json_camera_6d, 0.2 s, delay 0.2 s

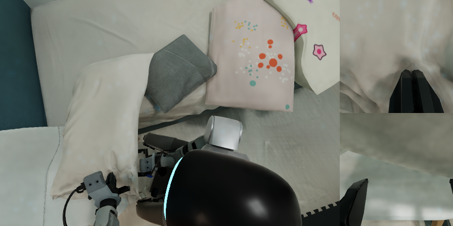R -163 217 706, -98 12 15, -9 -98 18, 78. L -207 218 585, -21 -50 84, 94 -35 2, 0. Camera 1261, 0 -30 -95
{"right": {"position": [-0.163, 0.217, 0.706], "rotation": [-0.170, -0.164, -0.972, -0.093, -0.979, 0.182], "gripper": 0.078}, "left": {"position": [-0.207, 0.218, 0.585], "rotation": [-0.287, -0.790, -0.543, 0.936, -0.352, 0.019], "gripper": 0.000}}

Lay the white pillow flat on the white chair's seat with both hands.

{"right": {"position": [-0.159, 0.224, 0.727], "rotation": [-0.267, -0.163, -0.950, -0.100, -0.976, 0.196], "gripper": 0.078}, "left": {"position": [-0.194, 0.224, 0.608], "rotation": [-0.310, -0.795, -0.521, 0.934, -0.356, -0.012], "gripper": 0.000}}
